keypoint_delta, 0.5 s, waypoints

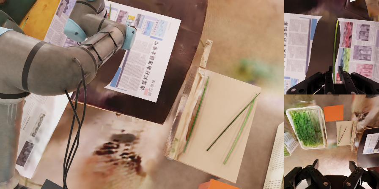R 438 765 17, 18 88 44, -90 -3 44, 88. L -163 1281 636, 0 100 0, -98 0 21, 22. Camera 1363, 0 96 29, 100 0 0

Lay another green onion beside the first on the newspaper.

L666510436500500502499500497
